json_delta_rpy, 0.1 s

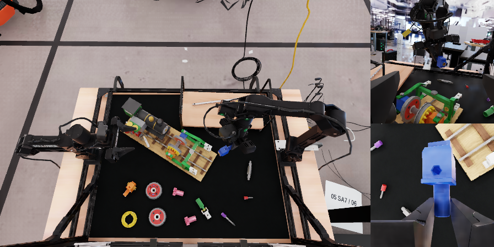R -1 -172 162, -40 20 -89, 85 44 -28, 15. L 6 222 233, 4 -99 11, -99 -3 10, 80. Camera -297 6 1043, 41 1 -91, 1 -100 -1

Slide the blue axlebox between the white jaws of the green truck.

{"right": {"position": {"x": 4.7, "y": 1.2, "z": 0.7}, "rotation": {"roll": 0.1, "pitch": 0.3, "yaw": 1.5}, "grip": 0.00}}
